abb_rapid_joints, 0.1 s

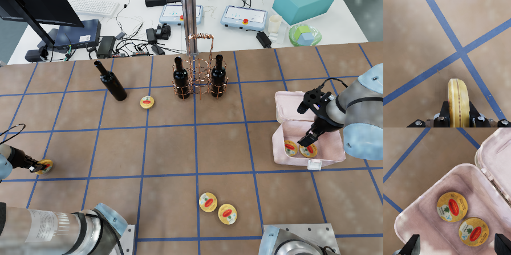R joints 66 -98 124 -117 -90 -68, 415 -407 165, -1 0 -100, 69 -72 0, 88. L joints -34 -102 -125 -43 90 -93, 359 680 49, 0 0 -100, 53 85 0, 22. Camera 183 -16 789, 41 4 -91, -2 -100 -5
T_ROB_R: MoveAbsJ [65.7,-98.2,124.4,-117.1,-89.9,-67.6], vmax, fine, tool0;
T_ROB_R: g_MoveTo 87.9;
T_ROB_L: MoveAbsJ [-34.2,-101.8,-124.5,-43.1,90.3,-92.6], vmax, fine, tool0;
T_ROB_L: g_MoveTo 21.8;

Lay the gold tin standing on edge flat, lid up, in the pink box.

T_ROB_R: g_MoveTo 87.7;
T_ROB_L: MoveAbsJ [-34.3,-100.4,-124.0,-44.9,90.4,-92.7], vmax, fine, tool0;
T_ROB_L: g_MoveTo 0.1;
